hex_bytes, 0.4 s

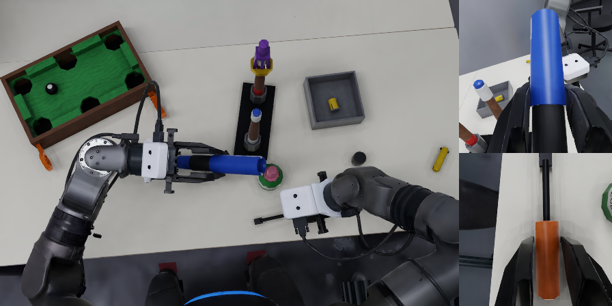R 126 926 143, -44 89 -9, -20 1 98, 19. L -17 751 188, 99 11 -3, -5 23 -97, 28. Camera 946, 0 96 26, 100 0 0

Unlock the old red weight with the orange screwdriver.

8017FF7FE8077F980C9527C67DA93B9EA633A99FFF
